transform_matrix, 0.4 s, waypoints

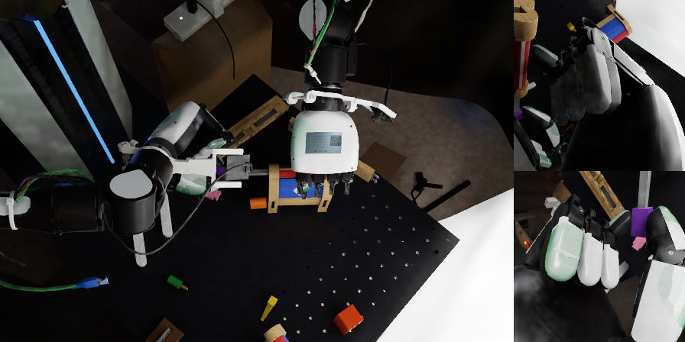R 363 12 124, 19 7 -98, 69 -72 8, 14, tips 38 92 69, 39 52 72, 24 75 5, 40 72 -8, 55 70 -19. L 467 111 125, -25 -21 -95, 69 -72 -2, 16, tips 17 -94 80, 18 -50 80, 14 -73 18, 31 -73 7, 48 -74 -3. Camera 647 -201 913, -28 30 -91, 73 68 0
right matrix: 0.701 0.689 0.187 0.363 0.689 -0.721 0.073 0.012 0.185 0.078 -0.980 0.124; gripper: 0.014; thumb: 0.038 0.092 0.069; index: 0.039 0.052 0.072; middle: 0.024 0.075 0.005; ring: 0.040 0.072 -0.008; little: 0.055 0.070 -0.019
left matrix: 0.682 0.689 -0.246 0.467 0.658 -0.724 -0.207 0.111 -0.320 -0.021 -0.947 0.125; gripper: 0.016; thumb: 0.017 -0.094 0.080; index: 0.018 -0.050 0.080; middle: 0.014 -0.073 0.018; ring: 0.031 -0.073 0.007; little: 0.048 -0.074 -0.003

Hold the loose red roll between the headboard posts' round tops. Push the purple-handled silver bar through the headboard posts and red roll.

right matrix: 0.698 0.692 0.185 0.374 0.692 -0.718 0.077 0.024 0.186 0.075 -0.980 0.124; gripper: 0.000; index: 0.039 0.051 0.073
left matrix: 0.682 0.689 -0.244 0.468 0.656 -0.724 -0.212 0.113 -0.323 -0.016 -0.946 0.125; gripper: 0.000; index: 0.018 -0.050 0.081
